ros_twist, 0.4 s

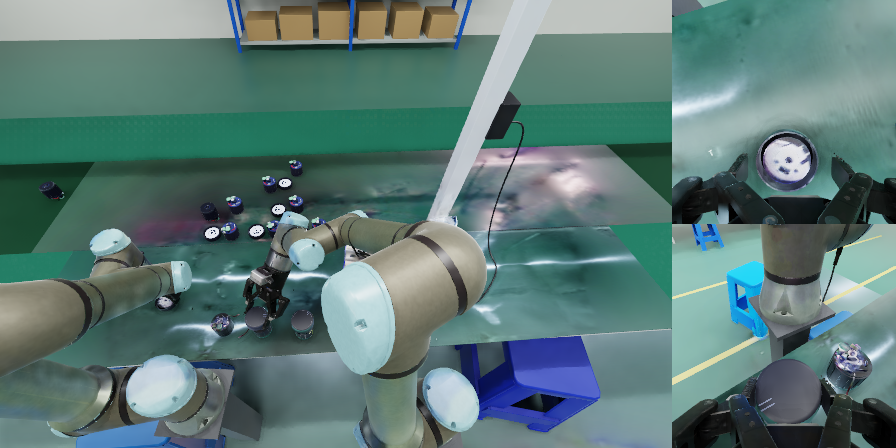R 204 170 90, -61 36 -70, 50 87 1, 66. L 279 500 25, 0 0 -100, 17 98 0, 87. Camera -120 -63 926, 63 2 -77, 4 -100 1

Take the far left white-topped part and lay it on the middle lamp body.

right_twist: {linear: {x: 0.001, y: 0.001, z: -0.004}, angular: {x: -0.02, y: 0.00, z: 0.00}}
right_gripper: {position: 0.088}
left_twist: {linear: {x: -0.001, y: -0.001, z: -0.016}, angular: {x: 0.00, y: -0.01, z: 0.00}}
left_gripper: {position: 0.048}
